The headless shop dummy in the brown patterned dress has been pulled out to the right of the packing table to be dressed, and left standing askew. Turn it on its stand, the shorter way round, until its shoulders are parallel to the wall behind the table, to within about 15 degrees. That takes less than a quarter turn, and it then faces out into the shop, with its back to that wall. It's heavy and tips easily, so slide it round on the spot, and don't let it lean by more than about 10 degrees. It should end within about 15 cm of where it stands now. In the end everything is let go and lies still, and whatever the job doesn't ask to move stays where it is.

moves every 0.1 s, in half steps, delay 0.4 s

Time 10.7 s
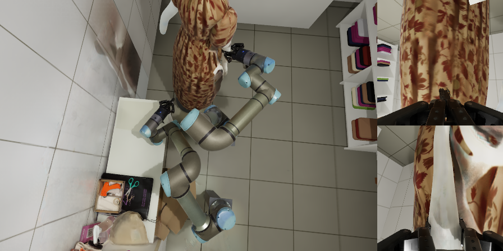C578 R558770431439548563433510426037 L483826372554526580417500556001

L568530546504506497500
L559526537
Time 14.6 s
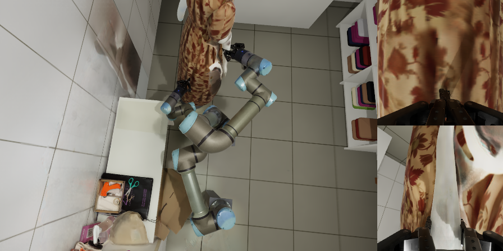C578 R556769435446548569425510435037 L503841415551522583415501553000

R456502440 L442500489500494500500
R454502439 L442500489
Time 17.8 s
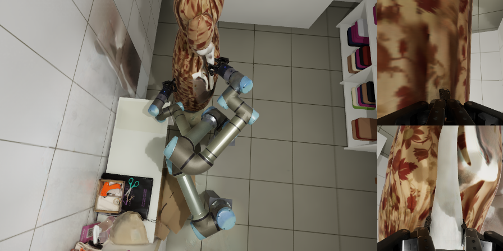C578 R536769409450548572422510438039 L477840413543523587410501544000

R511500502 L513500504
R504500499 L508500501
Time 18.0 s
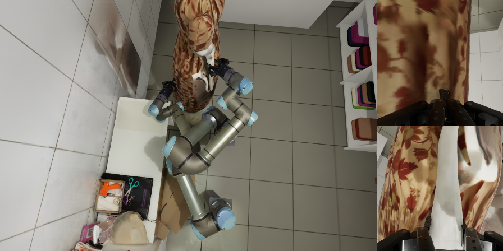C578 R536770409449548572422510438039 L478841413543523587410501544000

L506500501
L504500501
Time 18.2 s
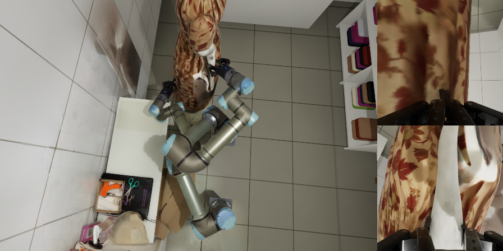C578 R538770409449548572422510438039 L479841413542523587410501543000

L504498501
L504498501
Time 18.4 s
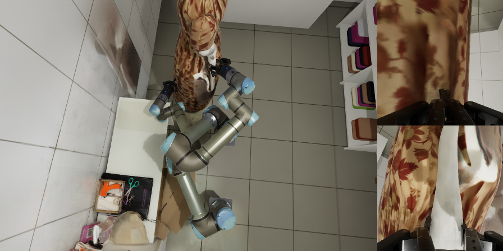C578 R539770409449548572422510438039 L479841413542524587410501543000

L504498501
L504498501
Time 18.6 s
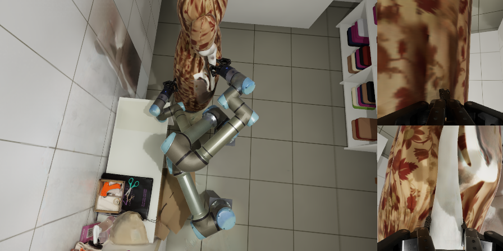C578 R539770409449548572422510438039 L479841413542524587410501543000

L504498501
R500498502500502500540 L502496498
R503498504500502500540 L497494494
R503498504500500500540 L489488483
R502500502500500500540 L478482477
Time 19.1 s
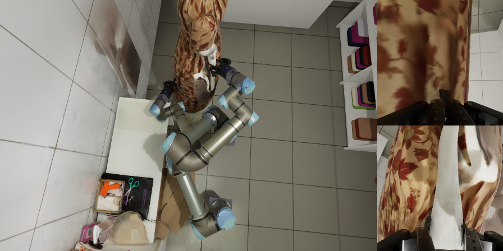C578 R539770409449548572422510438039 L479841413542524587410501543000

R505498495498498498527 L466476467502500500520
R508498489498498498514 L462474464502500500520
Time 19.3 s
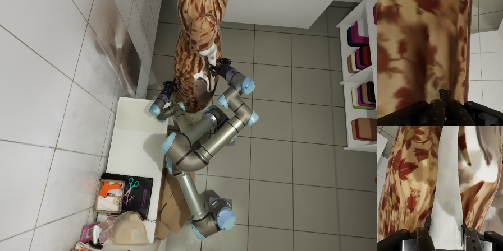C578 R539770410450548572422510439047 L480841413543524587410501544000

R518496475495492495500 L459472460500500500538
R525496468493488493500 L457472460500500502525
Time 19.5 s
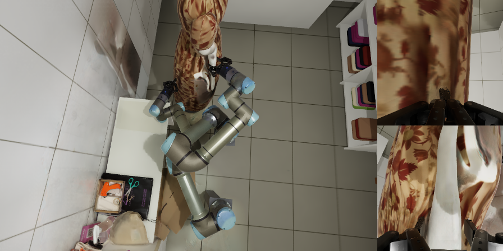C578 R539770410450548572422510438080 L478839411543524587410501544001

R536492460490482489500 L459472460500500502540
R544496457488480490500 L459474460500498500529
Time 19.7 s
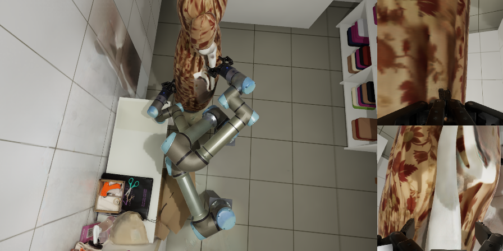C578 R540770408449550570423509437087 L474837407543523587410501544018

R550494458488474488500 L464476463500498500540
R553496461486472486500 L467478469500500500534
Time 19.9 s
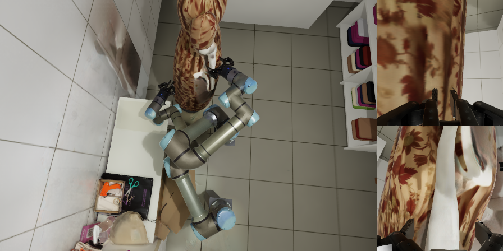C578 R541770406448552568425510435087 L472835405543523587410501544031

R552498467488470486500 L476484477500500500528
R548500472490474485500 L483488484500500500517
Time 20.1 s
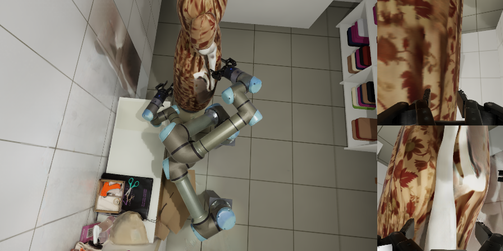C578 R545769402445556563429509430087 L468833401543523587410500544054

R536500482492480491500 L491494491
R524498488495486493500 L493496495
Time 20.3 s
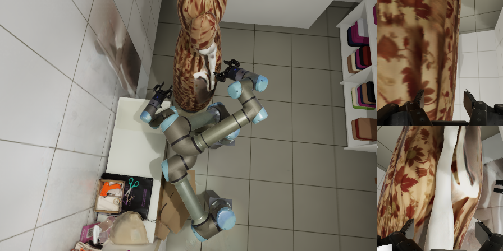C578 R550769398442561555437509423087 L465831398543523587410500544071

R511498494497494496500
R506498497
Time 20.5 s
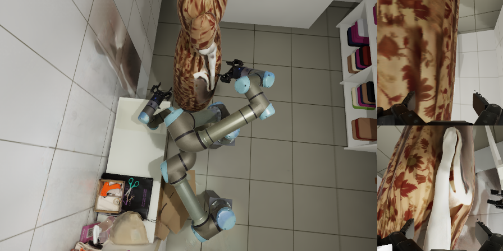C578 R554769396441565547444509418087 L464830397543523587410501544088

hold
hold
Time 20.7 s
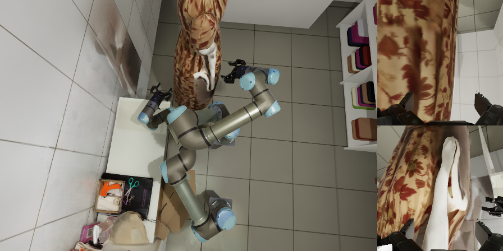C578 R557769394440568543449508415087 L464829397543523587410500544088

hold
hold
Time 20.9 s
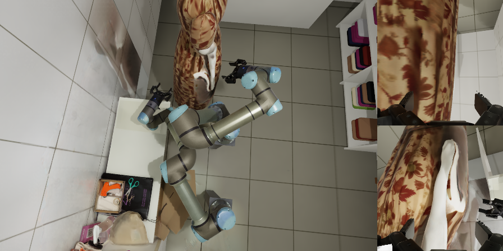C578 R557769394440568542449508414087 L463829396543523587410500544088

hold
hold
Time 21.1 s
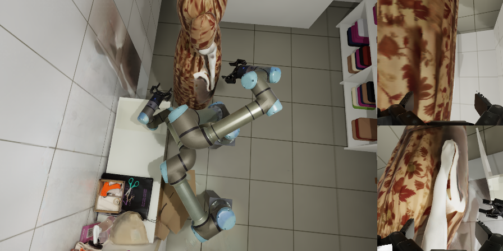C578 R557769394440568542449508414087 L463829396543523587410500544088

hold
hold
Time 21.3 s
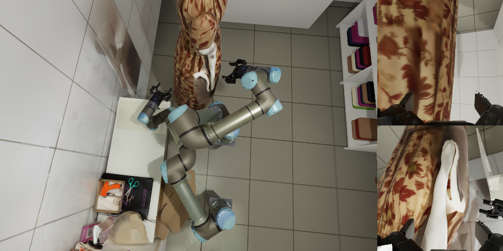C578 R557769394440568542449508414087 L463829396543523587410500544088

hold
hold
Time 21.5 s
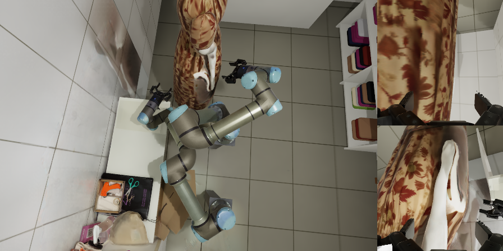C578 R557769394440568542449508414087 L463829396543523587410500544088

hold
hold
